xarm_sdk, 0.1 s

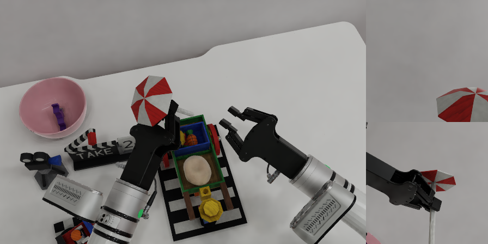R 379 -84 247, 77 62 14, 39 -63 66, 20. L 409 16 279, 78 -59 19, -60 -65 47, 8. Camera 111 68 804, 45 -11 -89, -25 -97 0
right.set_servo_cartesian([379.2, -84.5, 246.6, 78.4, -47.3, 137.5])
right.set_gripper_position(287)
left.set_servo_cartesian([408.9, 15.9, 279.5, 67.6, -59.7, 72.5])
left.set_gripper_position(110)

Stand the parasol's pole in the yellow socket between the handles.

right.set_servo_cartesian([381.2, -106.0, 268.5, 78.0, -47.0, 137.2])
left.set_servo_cartesian([384.8, 5.5, 255.9, 77.7, -68.1, 62.4])
left.set_gripper_position(0)
